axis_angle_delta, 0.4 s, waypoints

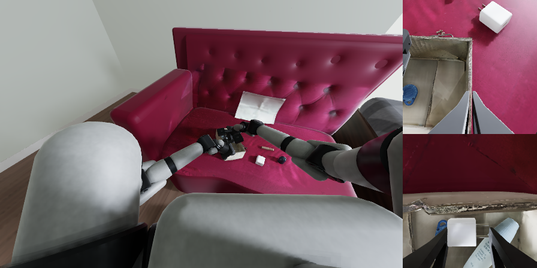R 578 -90 42, 13 37 -92, 96 19 20, 43. L 455 -112 76, 17 -69 -71, -97 -24 0, 3. Base. Camera 65 62 634, 69 1 -72, 2 -100 0

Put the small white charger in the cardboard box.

right position: 0.2 0.1 -0.4; rotation: 0.11 -0.37 -0.92 0.5; gripper: 5.8
left position: -0.1 0.1 -0.2; rotation: 0.64 0.77 -0.02 0.4; gripper: 0.0
base: 0.0 0.0 -0.1
